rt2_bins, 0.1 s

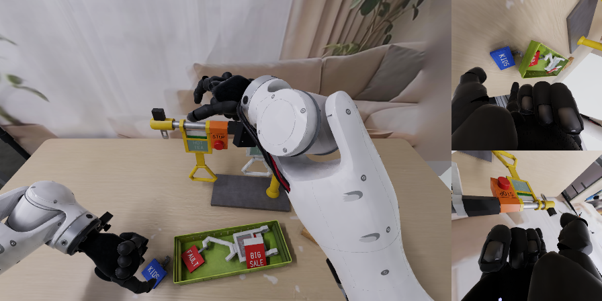R 534 51 361, 8 86 -50, -100 9 0, 44, tips -23 -122 204, -2 -180 209, -4 -123 119, -5 -129 104, 21 -117 96. L 307 198 73, -2 -7 -100, -28 -96 7, 63, tips -38 119 206, -13 192 202, -4 127 108, 4 136 94, 15 128 80. Camera 162 -9 622, 70 1 -72, 0 -100 -1

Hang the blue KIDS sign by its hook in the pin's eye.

0 128 128 128 128 128 128 119 128 128 128 128 128 128 128 128 128 128 128 128 128 128 128 128 127 126 129 127 120 77 128 128 128 128 128 128 128 128 128 128 128 128 128 128 128
